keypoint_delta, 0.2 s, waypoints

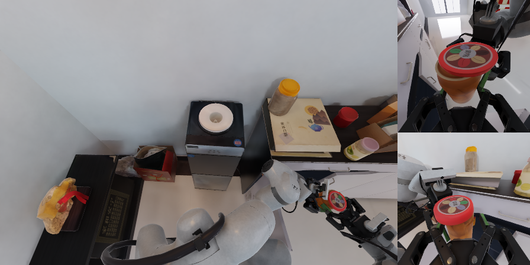R 546 833 145, -48 12 87, 87 1 49, 86. L 543 879 137, 82 46 -35, -40 0 -92, 75. Camera 1305, -3 86 51, 100 4 0

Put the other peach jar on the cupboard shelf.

R492501499503505502505503499 L500500500516500537484500463
